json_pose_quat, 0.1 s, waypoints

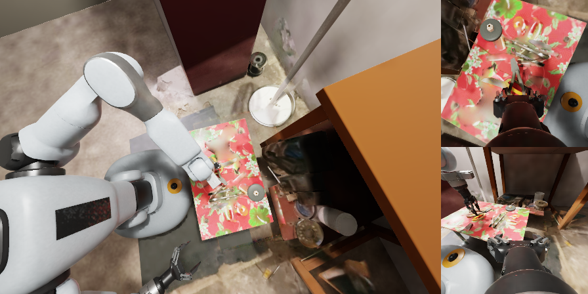R 300 -317 135, 78 23 -59, 29 -96 0, 102. L 466 33 54, 12 -9 -99, -90 -43 -7, 62. Camera 504 40 888, 4 14 -99, 97 -23 0
{"right": {"position": [0.300, -0.317, 0.135], "rotation": [0.066, -0.881, -0.128, -0.450], "gripper": 0.102}, "left": {"position": [0.466, 0.033, 0.054], "rotation": [0.006, 0.842, -0.535, 0.072], "gripper": 0.062}}

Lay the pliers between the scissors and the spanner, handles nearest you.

{"left": {"position": [0.472, 0.021, 0.056], "rotation": [0.008, 0.879, -0.471, 0.075], "gripper": 0.021}}
